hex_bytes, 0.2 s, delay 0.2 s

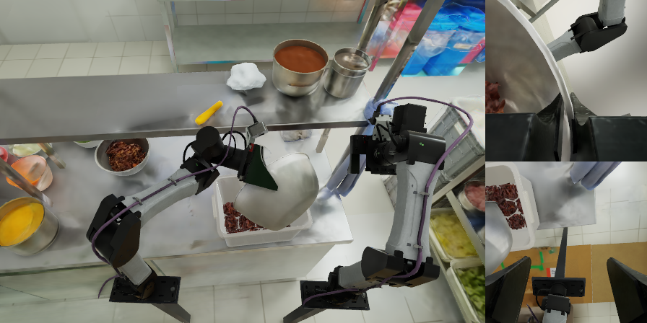R 367 666 430, 0 86 51, 100 2 -2, 87. L 97 626 354, 93 -9 -36, -27 -82 -51, 6. Camera 1117, 2 83 56, 100 -3 0

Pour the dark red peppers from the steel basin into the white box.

80080080080080080000084379A7647F19077D9FFF
